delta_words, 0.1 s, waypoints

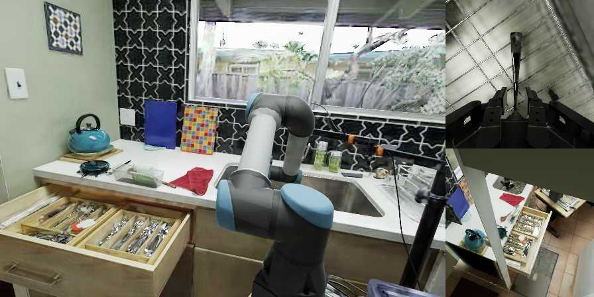R 256 654 1152, 0 100 -1, 71 1 70, 26. Camera 703, 2 27 96, 100 -7 0

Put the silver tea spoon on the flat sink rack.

R right 0 tipaway 0 open 1
